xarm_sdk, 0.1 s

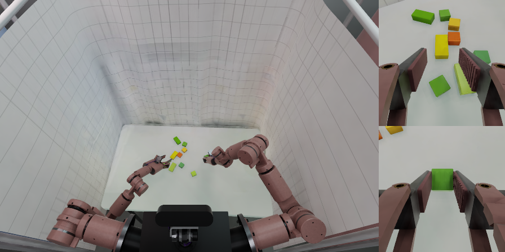R 478 -123 62, 49 24 -84, 43 -90 -1, 27. L 461 134 77, 62 -44 -65, -57 -82 0, 42. Camera -132 -23 1340, 55 1 -83, 0 -100 -1
right.set_servo_cartesian([478.5, -123.3, 62.2, -179.4, -33.2, 25.0])
right.set_gripper_position(279)
left.set_servo_cartesian([461.0, 133.8, 76.9, 179.9, -49.6, -34.8])
left.set_gripper_position(436)

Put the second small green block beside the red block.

right.set_servo_cartesian([498.3, -62.9, 60.8, -177.9, -37.2, 34.0])
right.set_gripper_position(168)
left.set_servo_cartesian([461.1, 133.6, 77.2, 179.9, -49.6, -34.8])
left.set_gripper_position(450)
